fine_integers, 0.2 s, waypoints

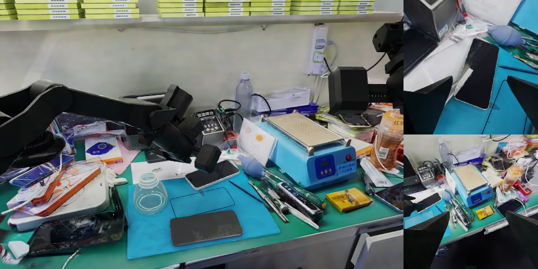R 351 -309 293, 76 0 -65, 1 -100 2, 86. L 512 -8 55, 45 -46 -77, -56 -82 16, 85. Camera -71 -80 453, 88 10 -46, 12 -99 0
35104,-30864,29254,28411,253,13152,8559,51174,-768,5524,25732,-7142,8443,8461

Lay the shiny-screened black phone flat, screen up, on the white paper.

35110,-30862,29226,28412,273,13151,8597,50304,-1216,5529,25624,-7717,8376,8458
